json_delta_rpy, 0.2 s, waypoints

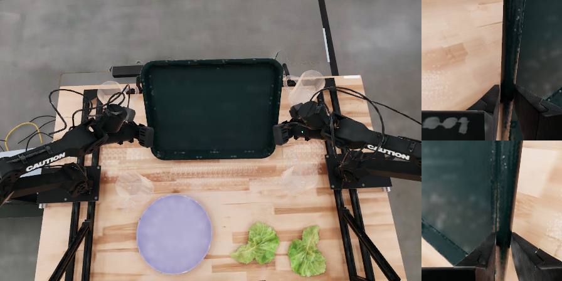R 157 -226 110, 37 58 -73, 42 -80 -42, 12. L 170 218 109, 35 -59 -73, -45 -79 42, 12. Camera -163 6 1003, 30 0 -95, -5 -100 -1

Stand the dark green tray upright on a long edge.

{"right": {"position": {"x": 24.1, "y": 2.4, "z": 26.5}, "rotation": {"roll": -0.8, "pitch": -22.5, "yaw": -0.7}, "grip": 0.00}, "left": {"position": {"x": 31.2, "y": 1.8, "z": 26.0}, "rotation": {"roll": -0.4, "pitch": -22.6, "yaw": -1.1}, "grip": 0.00}}
